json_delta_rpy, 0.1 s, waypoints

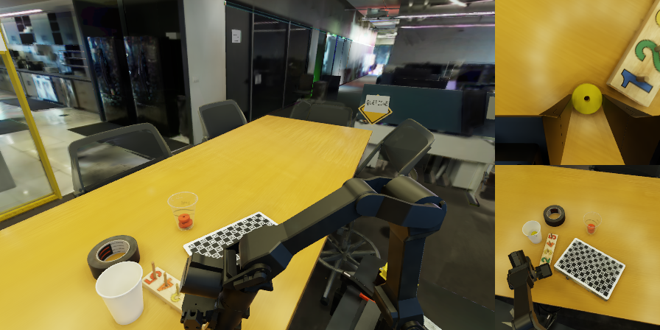R 271 280 15, 25 23 -94, 66 -75 0, 33. Camera 36 457 542, 60 -68 -42, -74 -67 3

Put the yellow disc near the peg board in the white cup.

{"arm": {"position": {"x": 1.3, "y": -1.1, "z": 33.3}, "rotation": {"roll": 0.0, "pitch": 0.1, "yaw": 0.2}, "grip": 0.26}}
